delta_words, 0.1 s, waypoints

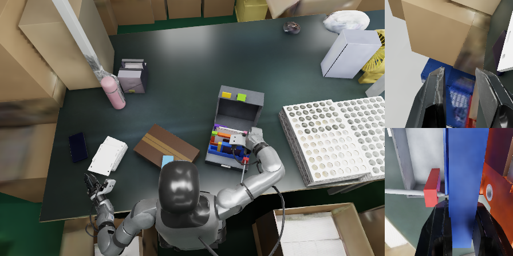R 231 1012 420, 0 100 2, 25 -2 97, 17. L -481 992 299, -53 -18 83, 17 94 31, 29. Camera 1120, -2 88 47, 100 2 0

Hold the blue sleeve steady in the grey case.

R right 0 tipaway 0 close 17 L right 3 down 14 near 5 tipnear 5 cw 4 tipleft 4 close 1
